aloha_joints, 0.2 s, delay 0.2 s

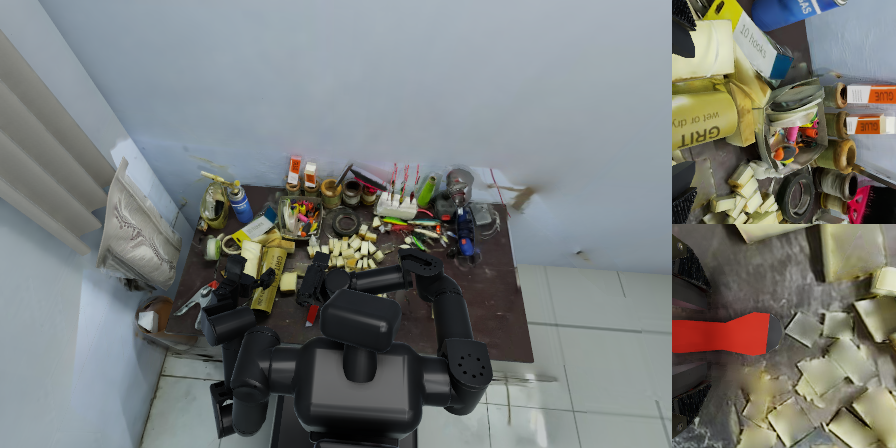R joints -75 -1 103 -100 -161 -24 -80, 275 143 18, 0 0 -100, -19 -98 0, 46. L joints 18 10 28 -154 -12 73 -55, 374 334 143, 79 -21 -57, -26 -97 0, 82. Camera -120 46 1336, 49 3 -87, 8 -100 1
[0.321, 0.176, 0.497, -2.689, -0.218, 1.275, -0.958, 1.00, -1.305, -0.022, 1.790, -1.743, -2.814, -0.413, -1.393, 0.56]

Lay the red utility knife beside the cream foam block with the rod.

[0.321, 0.176, 0.497, -2.689, -0.218, 1.275, -0.958, 0.45, -1.303, -0.021, 1.791, -1.742, -2.813, -0.412, -1.391, 0.00]
